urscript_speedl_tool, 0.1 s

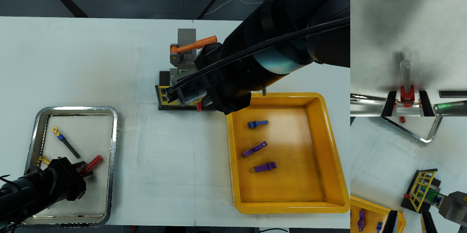R 61 346 157, -37 93 3, -42 -19 89, 31. L -264 590 10, 36 86 35, -70 0 72, 29. Camera 612, 1 96 29, 100 -1 0

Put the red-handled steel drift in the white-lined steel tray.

speedl(in_tool([0.000, 0.000, 0.000, 0.00, 0.00, 0.00]), a=5) # right
rq_move(83) # right
speedl(in_tool([-0.027, -0.004, -0.038, 0.00, 0.00, 0.00]), a=5) # left
rq_move(94) # left
